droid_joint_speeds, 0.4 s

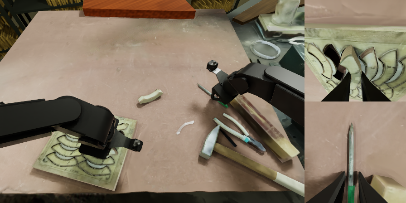R joints -91 31 112 -52 -93 18 49, 646 -246 15, 34 17 -93, 63 -77 9, 22. L joints 101 -27 -115 92 72 -36 -70, 461 133 39, 19 18 -97, -96 25 -15, 17. Camera 275 -7 500, 58 -1 -81, -1 -100 0

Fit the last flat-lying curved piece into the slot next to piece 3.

[0.00, -0.01, 0.00, 0.01, 0.00, 0.01, 0.01, 1.00, 0.00, 0.00, 0.00, 0.00, 0.00, 0.00, 0.00, 0.72]
